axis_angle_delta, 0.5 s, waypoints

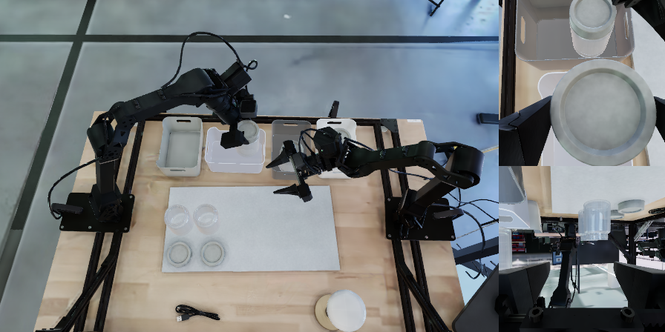R 73 -43 153, -25 92 -31, -97 -26 1, 79. L 205 36 199, -3 -50 -87, -100 7 0, 72. Camera -301 17 1019, 43 1 -90, 3 -100 0

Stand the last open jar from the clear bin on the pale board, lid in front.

right position: -0.3 4.8 -2.7; rotation: -0.99 0.03 -0.16 0.1; gripper: 8.0
left position: -15.4 2.8 -1.4; rotation: -0.01 0.00 -1.00 27.9; gripper: 5.9
